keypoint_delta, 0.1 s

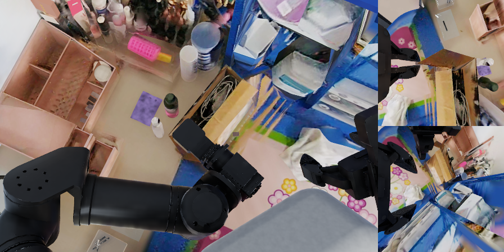R 257 903 172, -24 84 49, 91 2 41, 92. L 69 1061 117, -3 100 5, 70 -1 72, 9. Camera 1138, 0 97 22, 100 0 0

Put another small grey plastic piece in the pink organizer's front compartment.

L479495488486500498499500510
